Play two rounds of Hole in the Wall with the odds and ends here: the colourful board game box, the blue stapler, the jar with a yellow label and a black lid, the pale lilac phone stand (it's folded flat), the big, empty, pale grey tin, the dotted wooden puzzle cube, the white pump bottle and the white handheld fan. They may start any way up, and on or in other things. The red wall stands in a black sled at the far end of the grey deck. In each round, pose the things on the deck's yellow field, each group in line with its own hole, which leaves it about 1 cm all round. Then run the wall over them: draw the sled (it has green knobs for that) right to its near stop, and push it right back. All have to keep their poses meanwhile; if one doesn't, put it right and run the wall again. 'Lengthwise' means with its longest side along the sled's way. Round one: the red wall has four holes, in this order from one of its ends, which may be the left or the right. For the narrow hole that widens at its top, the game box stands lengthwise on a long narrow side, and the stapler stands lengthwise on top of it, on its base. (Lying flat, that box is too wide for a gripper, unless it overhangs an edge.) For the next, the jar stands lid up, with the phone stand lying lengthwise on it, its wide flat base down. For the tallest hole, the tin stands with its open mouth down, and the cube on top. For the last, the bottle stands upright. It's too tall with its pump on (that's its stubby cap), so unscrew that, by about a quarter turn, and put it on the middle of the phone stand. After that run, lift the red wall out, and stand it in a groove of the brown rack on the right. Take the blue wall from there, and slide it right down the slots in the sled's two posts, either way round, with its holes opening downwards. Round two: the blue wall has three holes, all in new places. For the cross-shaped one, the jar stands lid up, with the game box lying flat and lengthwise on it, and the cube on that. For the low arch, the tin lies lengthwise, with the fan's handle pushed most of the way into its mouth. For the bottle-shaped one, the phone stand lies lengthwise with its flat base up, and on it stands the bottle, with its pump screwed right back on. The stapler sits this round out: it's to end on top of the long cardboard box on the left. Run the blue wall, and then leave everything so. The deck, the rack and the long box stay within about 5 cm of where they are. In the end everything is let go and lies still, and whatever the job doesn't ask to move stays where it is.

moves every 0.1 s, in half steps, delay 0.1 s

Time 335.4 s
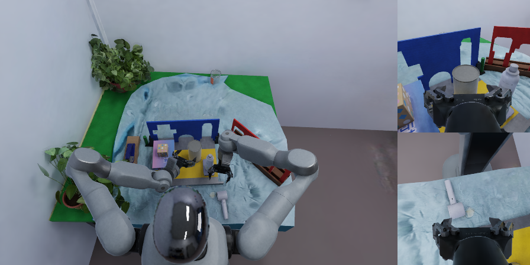C557 R528815372488594469402492516090e602710347 L489806416542549577588500452097e380717354

R525550481506478495500
R523548477504480495500
R512528484501488498500
R507524491502492497500
R508526493502490497500e492504507
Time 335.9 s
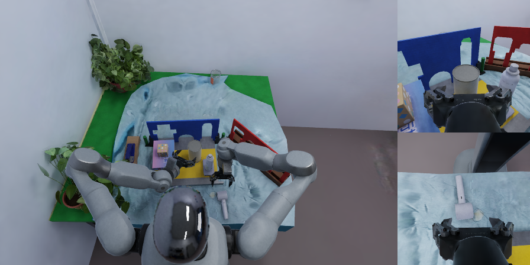C557 R533824369495596471400495500090e603713347 L489806416541549577588500453097e380717354

R506526489501490498500
R508522493502490497500
R505518494501492498500
R502516494501494498500
R504514495501496498500
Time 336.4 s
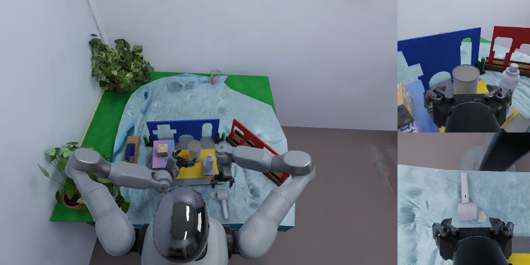C557 R534830368500597474400498492090e602715348 L489806416541549577588500453097e380717354

R502512494501496498500
R504512495501494498500
R501512496
R501508496
R501504498
